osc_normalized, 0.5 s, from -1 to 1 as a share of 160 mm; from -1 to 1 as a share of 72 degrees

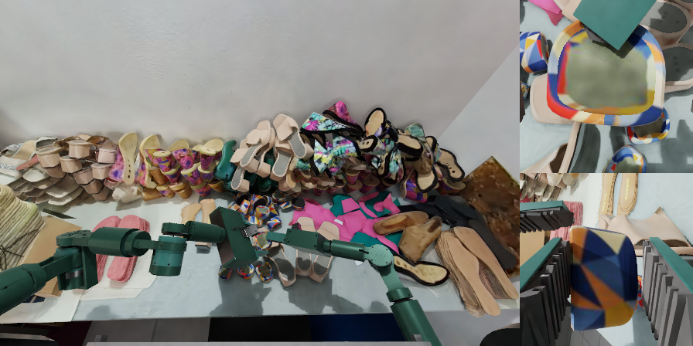R 337 -45 183, 34 84 -42, 15 -49 -86, 32. L 322 3 193, 23 -58 -78, -93 -36 -1, 79. Base. Camera 60 -1 836, 64 0 -77, 0 -100 0

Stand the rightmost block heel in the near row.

[0.000, -0.002, 0.002, 0.000, -0.002, 0.000, 0.34, 0.021, -0.051, -0.072, 0.000, 0.000, 0.000, -0.86, 0.000, 0.000, 0.000]
